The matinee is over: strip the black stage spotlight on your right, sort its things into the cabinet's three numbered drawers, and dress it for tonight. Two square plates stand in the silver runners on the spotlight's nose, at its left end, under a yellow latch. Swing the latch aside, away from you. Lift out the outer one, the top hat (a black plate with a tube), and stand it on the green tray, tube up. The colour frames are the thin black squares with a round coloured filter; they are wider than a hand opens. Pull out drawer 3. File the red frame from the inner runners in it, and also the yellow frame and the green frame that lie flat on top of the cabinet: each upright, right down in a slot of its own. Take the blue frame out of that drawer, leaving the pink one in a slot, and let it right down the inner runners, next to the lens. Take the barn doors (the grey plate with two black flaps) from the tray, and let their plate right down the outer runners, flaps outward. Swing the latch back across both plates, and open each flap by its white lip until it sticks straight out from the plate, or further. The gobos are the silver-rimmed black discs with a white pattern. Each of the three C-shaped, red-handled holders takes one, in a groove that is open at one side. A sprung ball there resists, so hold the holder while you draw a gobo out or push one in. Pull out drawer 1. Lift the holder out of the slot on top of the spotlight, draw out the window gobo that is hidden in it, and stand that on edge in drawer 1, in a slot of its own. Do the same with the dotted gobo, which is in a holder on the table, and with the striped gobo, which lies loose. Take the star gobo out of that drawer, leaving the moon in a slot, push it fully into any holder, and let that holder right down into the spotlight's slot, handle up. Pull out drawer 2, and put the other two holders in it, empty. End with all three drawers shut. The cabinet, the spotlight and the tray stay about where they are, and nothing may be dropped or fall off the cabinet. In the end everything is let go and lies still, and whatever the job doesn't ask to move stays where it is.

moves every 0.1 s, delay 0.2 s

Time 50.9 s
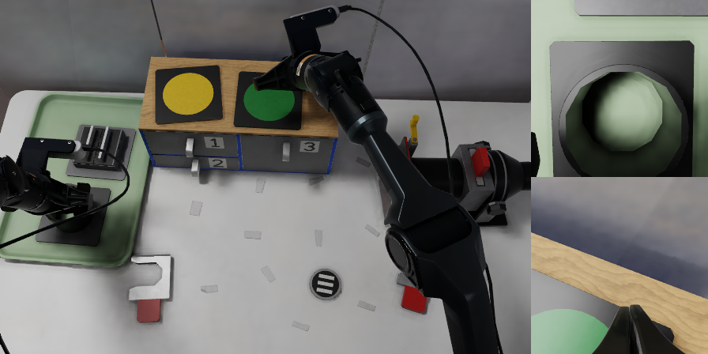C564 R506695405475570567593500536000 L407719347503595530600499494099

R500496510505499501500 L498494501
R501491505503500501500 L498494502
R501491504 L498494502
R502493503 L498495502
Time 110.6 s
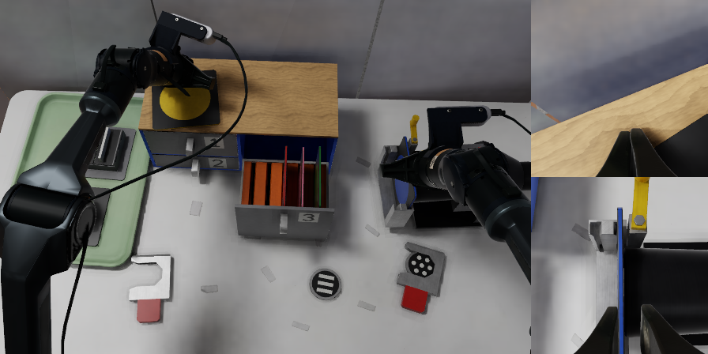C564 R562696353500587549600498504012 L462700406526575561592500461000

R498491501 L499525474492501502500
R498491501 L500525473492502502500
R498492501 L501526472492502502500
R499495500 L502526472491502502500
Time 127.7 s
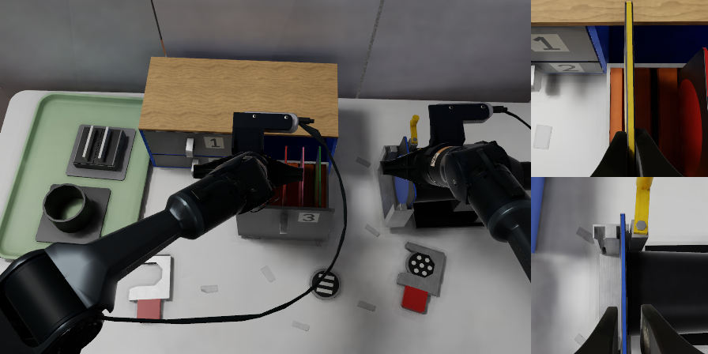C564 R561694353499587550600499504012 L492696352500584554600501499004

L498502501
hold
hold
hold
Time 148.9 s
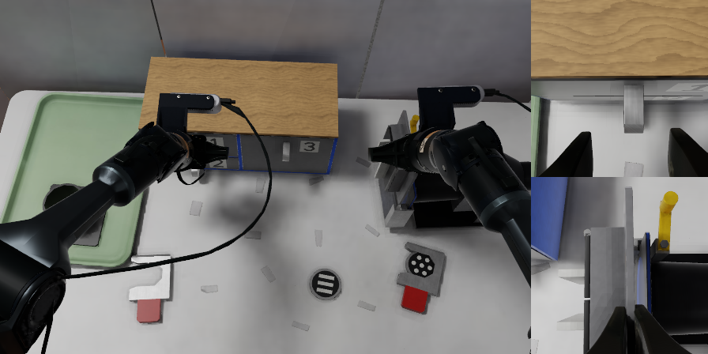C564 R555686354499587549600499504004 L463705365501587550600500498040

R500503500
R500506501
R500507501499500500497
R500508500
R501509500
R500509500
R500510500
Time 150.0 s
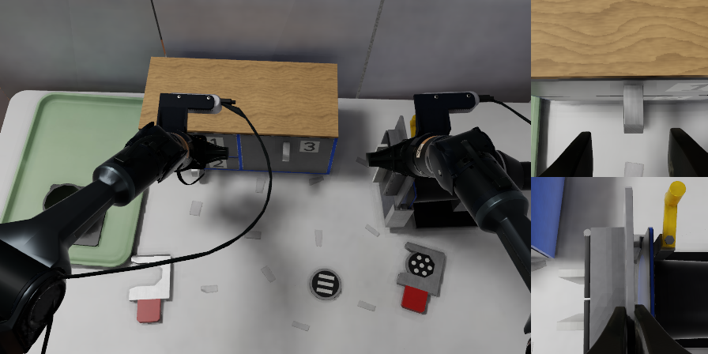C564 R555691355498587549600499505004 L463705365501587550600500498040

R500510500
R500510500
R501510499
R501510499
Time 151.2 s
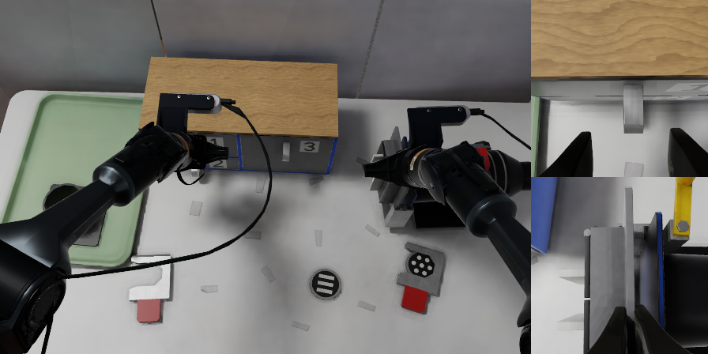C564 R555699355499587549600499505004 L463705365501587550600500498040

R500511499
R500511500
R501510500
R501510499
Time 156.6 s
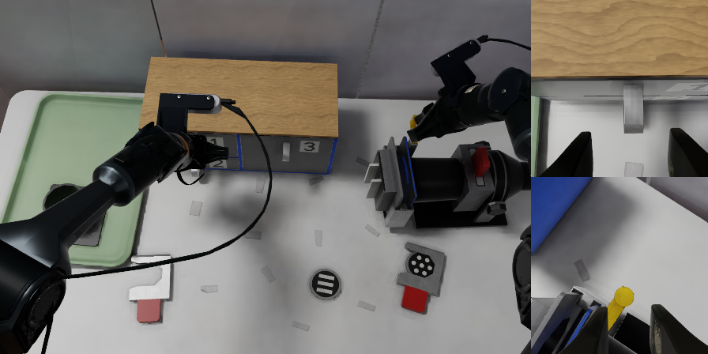C564 R565696377474587541584500554022 L463705365501587550600500498040

R490508505502496500495
R488504503502494499500
R482502498501488499500
R478501493501485500500
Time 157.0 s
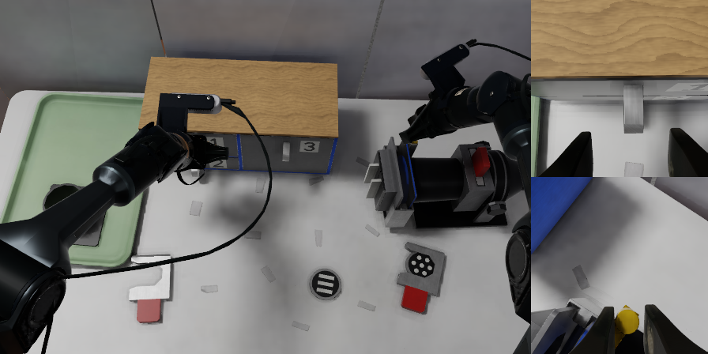C564 R563700378472587540582500557016 L463705365501587550600500498040

R477501486500482500500
R475501480499480500500
R477502474498479501500
R481503467497479501500
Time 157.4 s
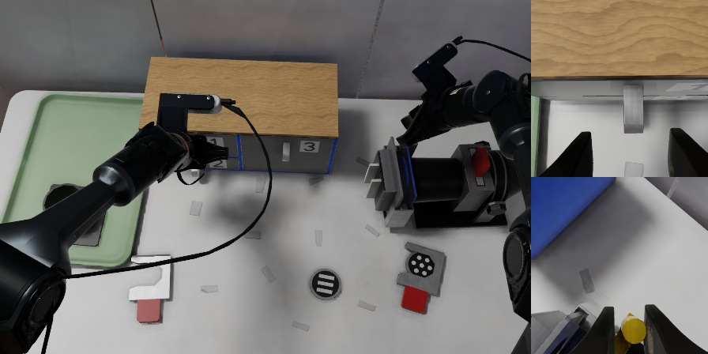C564 R559700378468586539572495569016 L463705365501587550600500498040

R486503468496483501500
R492503473495487500500
R495502482496492500500
R496502487497496500500
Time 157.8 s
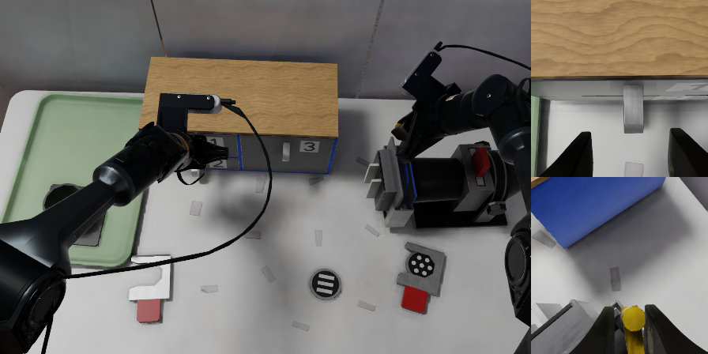C564 R555700372461586532558496581016 L463705365501587550600500498040

R497502490497498500500
R497502491497499500500
R497502491
R498502491
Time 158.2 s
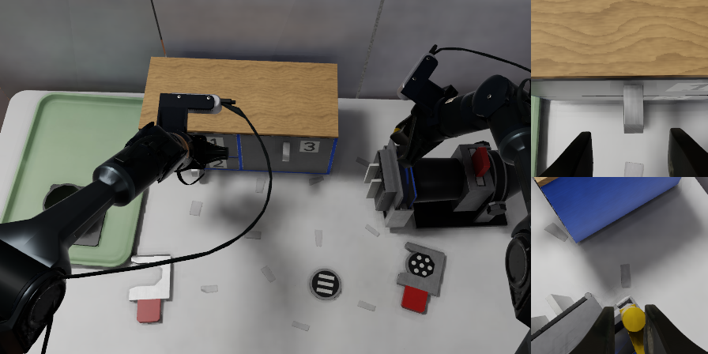C564 R554700371460586531556497583016 L463705365501587550600500498040

R498502492
R499501495
R499501497
hold
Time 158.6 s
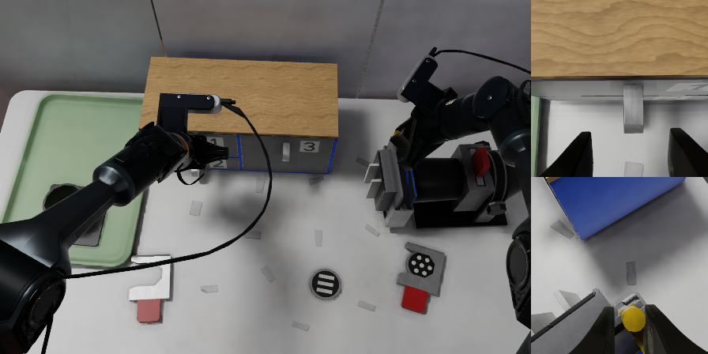C564 R554700369460587529556498583016 L463705365501587550600500498040

hold
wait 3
R500489500
R500477500
R500470501501499500504
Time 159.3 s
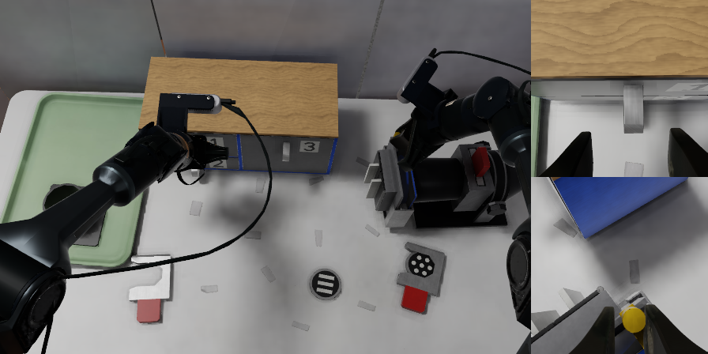C564 R554700368460587528556499583016 L463705365501587550600500498040

R499465501
R497472502
R497482504503499499500
R492495500504492491500
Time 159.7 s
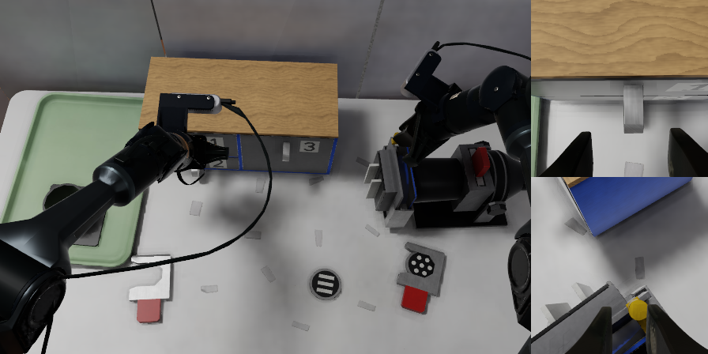C564 R554693366459588525554502584018 L463705365501587550600500498040

R486502494505485484500
R481512490505477476500
R480519489506472472500
R484529492505470470500
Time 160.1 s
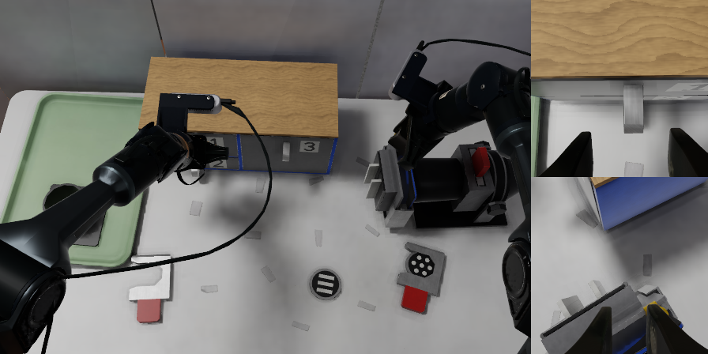C564 R550694363469593521542494591018 L463705365501587550600500498040

R488535497505469469500
R492531504505476476500
R495525507505482482500
R497513508504490491500
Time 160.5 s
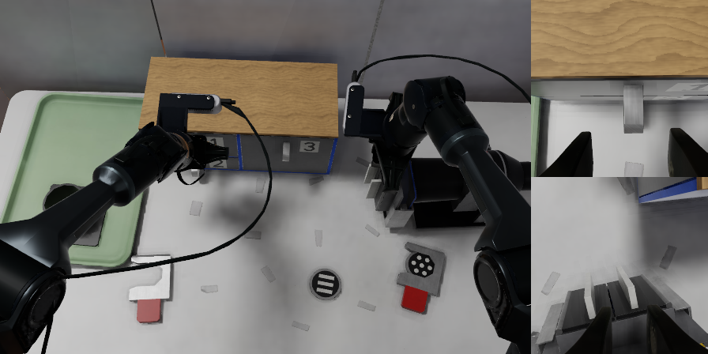C564 R544704358495599515505485599018 L463705365501587550600500498040

R498506509504495496500
R499502509504498499500
R498501509503498500500
R498501508503499501500
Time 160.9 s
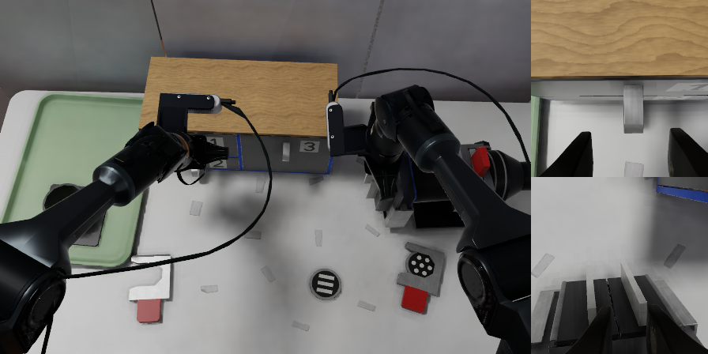C564 R544707358501599516497484599018 L463705365501587550600500498040

R497501508503499501500
R498500508503499501500
R498500505
R499499503
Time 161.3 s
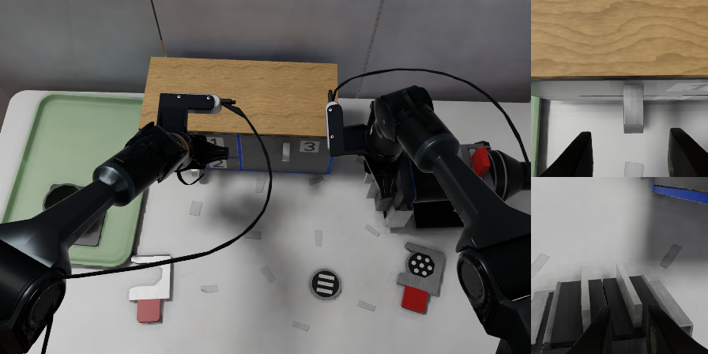C564 R544707359501598517496483598018 L463705365501587550600500498040

R500499502
hold
hold
R499503502
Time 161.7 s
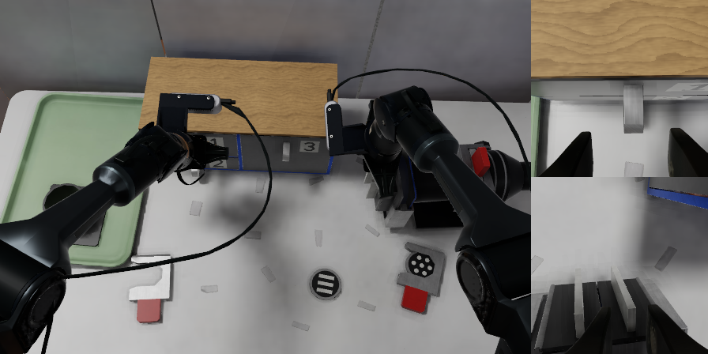C564 R544707360501598518495482598018 L463705365501587550600500498040

R499508504
R498512504
R498515503
R499513502
R500511500
R501508497
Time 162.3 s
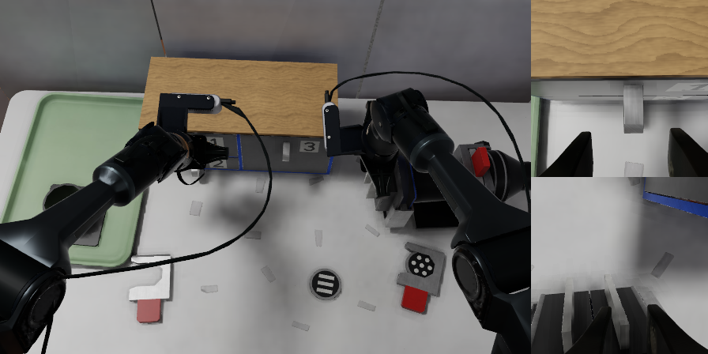C564 R543711362500598520495481598018 L463705365501587550600500498040

R501505496
R501504496
R501504497
R501504497
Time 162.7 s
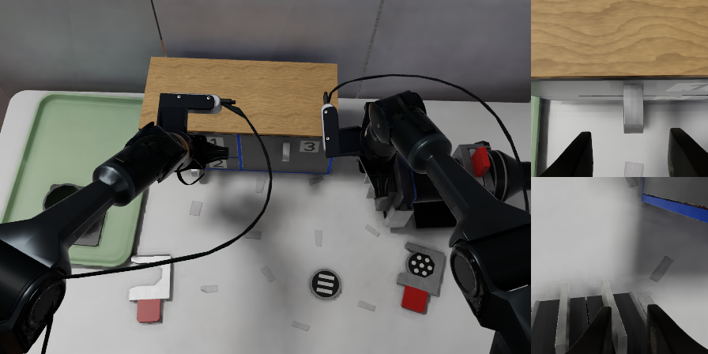C564 R543712362500598519495481598018 L463705365501587550600500498040

R501503497
R501502498499501500481
R500501499499501500481
R500500500500500500493
R500500500500500500494
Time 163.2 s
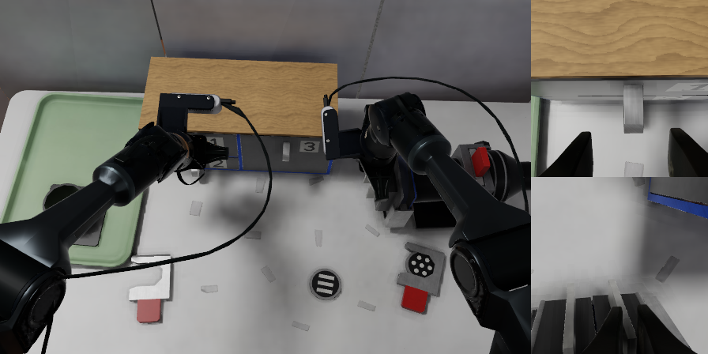C564 R543713361500598518495482598007 L463705365501587550600500498040

R500500500500500500494
R501500500500500500494
R498500502501511502494
R496500505501522505494
R494500508502534507494
R493500511502541509494
R493501513502544510494
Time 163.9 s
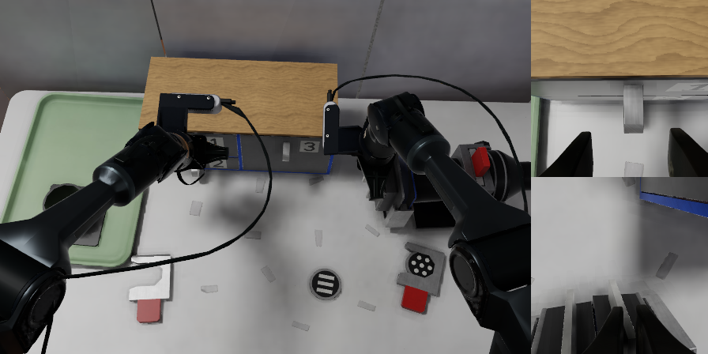C564 R542712362501598519514481597007 L463705365501587550600500498040

R494502515503546511494
R496502515503546511494
R498502515503546511494
R500501515503546511494
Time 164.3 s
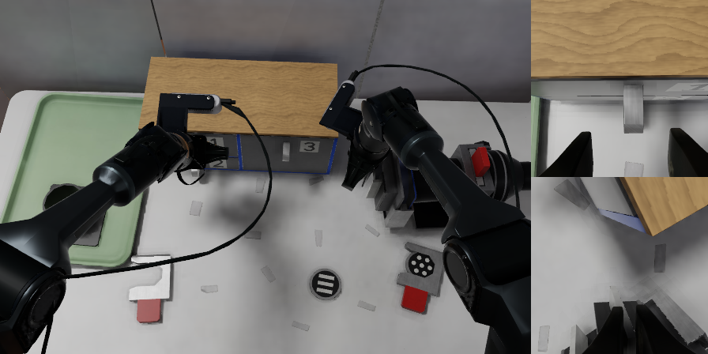C564 R540712366501598522561482577006 L463705365501587550600500498040

R502501515503546512495
R504501515503545512495
R505501514503545512495
R506501513503544513495
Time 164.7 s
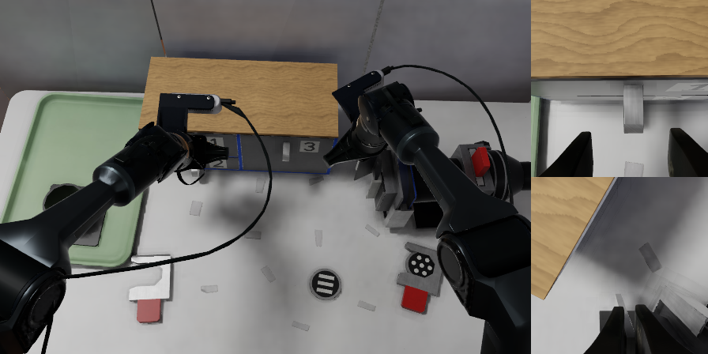C564 R541712370502597524592489537005 L463705365501587550600500498040

R507501512503543513496
R506501510502534511496
R505500507502526508496
R502501505501515505496
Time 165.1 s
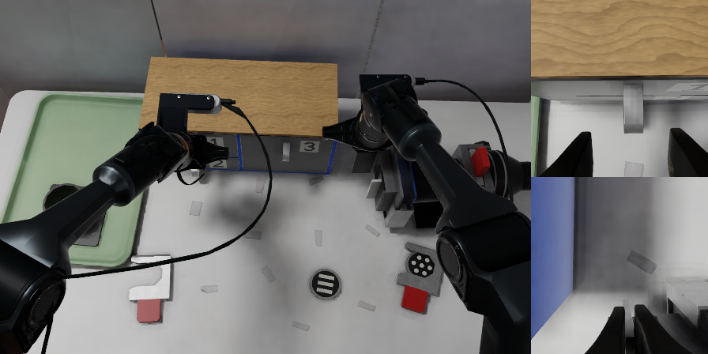C564 R543712373503596526600500491005 L463705365501587550600500498040

R500501504501508503496
R498501503500503502496
R498501503
R498501502
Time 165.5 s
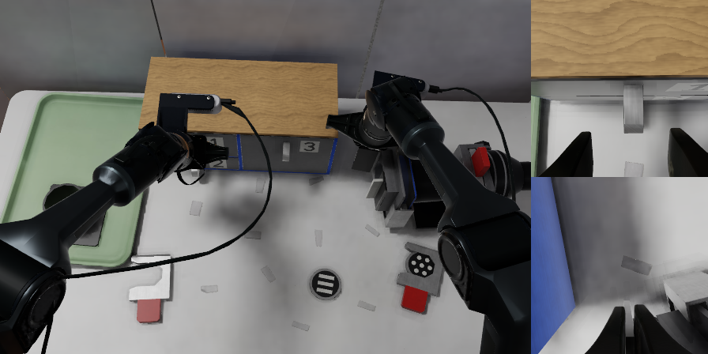C564 R544712374503596527598502479005 L463705365501587550600500498040

R498501502
R498501502
R498501502
R498501502
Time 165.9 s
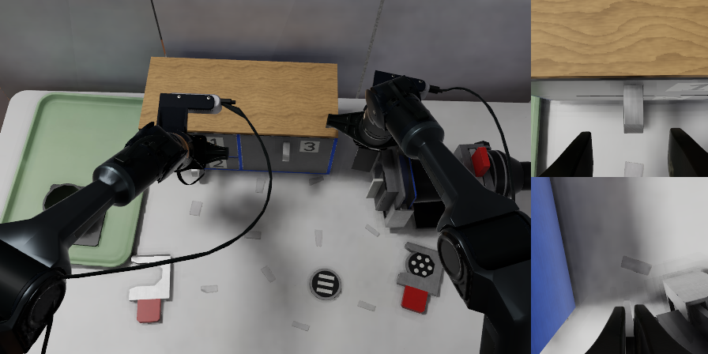C564 R544712374503596526598502478005 L463705365501587550600500498040

R498501502501500501514
R499501502501500501508
R499501502501500501505
R501497500
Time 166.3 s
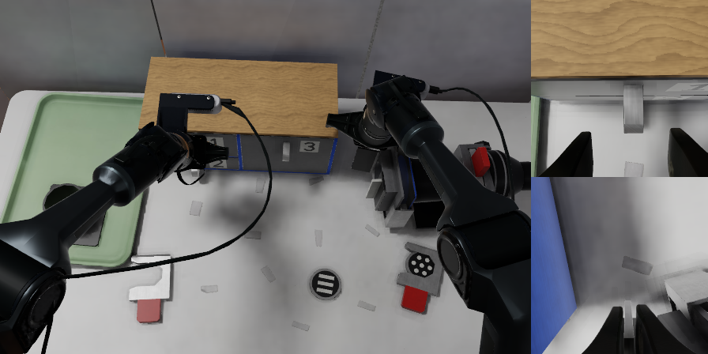C564 R543713374502596526597504477014 L463705365501587550600500498040

R503495499
R503496499
R503484498
R503472497500499499500
R502468497
